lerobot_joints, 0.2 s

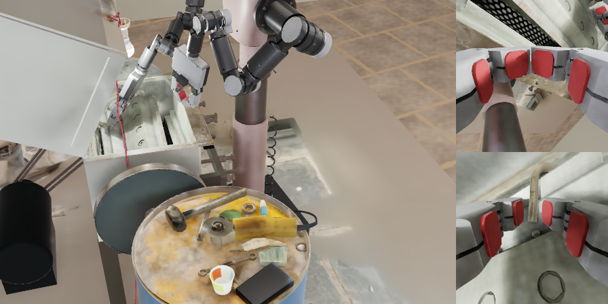R joints -70 110 -147 59 -24 -76 -79, 565 -199 -20, 51 -10 -85, -56 -79 -25, 33. L joints -124 -108 148 -112 -31 120 -107, 327 57 164, 5 -34 -94, 36 -87 34, 0. Torso joints 206. Base. Head -6 60. Camera 941 1857 1378, -32 -72 -61, -91 41 0
{"right_j1.pos": -69.8, "right_j2.pos": 110.1, "right_j3.pos": -146.8, "right_j4.pos": 59.0, "right_j5.pos": -23.6, "right_j6.pos": -76.2, "right_j7.pos": -79.3, "right_grip.pos": 31, "left_j1.pos": -123.9, "left_j2.pos": -108.4, "left_j3.pos": 148.5, "left_j4.pos": -112.2, "left_j5.pos": -31.0, "left_j6.pos": 120.3, "left_j7.pos": -107.0, "left_grip.pos": 0, "t1.pos": 206.2, "forward.pos": 0.0, "left.pos": 0.0, "turn_left.pos": 0.0, "pan.pos": -6.1, "tilt.pos": 60.0}

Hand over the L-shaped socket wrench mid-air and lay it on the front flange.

{"right_j1.pos": -69.4, "right_j2.pos": 110.3, "right_j3.pos": -146.2, "right_j4.pos": 58.2, "right_j5.pos": -23.0, "right_j6.pos": -75.7, "right_j7.pos": -79.2, "right_grip.pos": 31, "left_j1.pos": -123.9, "left_j2.pos": -108.4, "left_j3.pos": 148.5, "left_j4.pos": -112.2, "left_j5.pos": -31.0, "left_j6.pos": 120.3, "left_j7.pos": -107.0, "left_grip.pos": 0, "t1.pos": 206.2, "forward.pos": 0.0, "left.pos": 0.0, "turn_left.pos": 0.0, "pan.pos": -5.9, "tilt.pos": 60.0}
